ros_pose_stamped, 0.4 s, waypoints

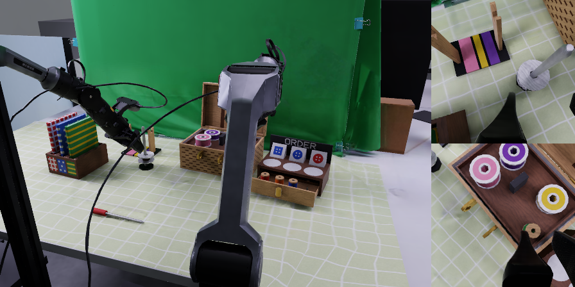R 505 -182 139, 33 33 -88, 71 -70 0, 32. L 421 131 89, 53 -20 -82, -37 -93 -1, 65. Camera -370 -413 490, 87 31 -39, 34 -94 0
right_pose: {position: {x: 0.5052, y: -0.1824, z: 0.1386}, orientation: {x: -0.895, y: -0.375, z: -0.222, w: 0.093}}
right_gripper: {position: 0.0324}
left_pose: {position: {x: 0.4214, y: 0.1311, z: 0.0894}, orientation: {x: 0.937, y: -0.180, z: 0.295, w: 0.053}}
left_gripper: {position: 0.0649}

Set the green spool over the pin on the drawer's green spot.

right_pose: {position: {x: 0.5137, y: -0.1761, z: 0.0945}, orientation: {x: -0.896, y: -0.374, z: -0.222, w: 0.093}}
right_gripper: {position: 0.0331}
left_pose: {position: {x: 0.4214, y: 0.1312, z: 0.0896}, orientation: {x: 0.937, y: -0.179, z: 0.295, w: 0.053}}
left_gripper: {position: 0.0654}
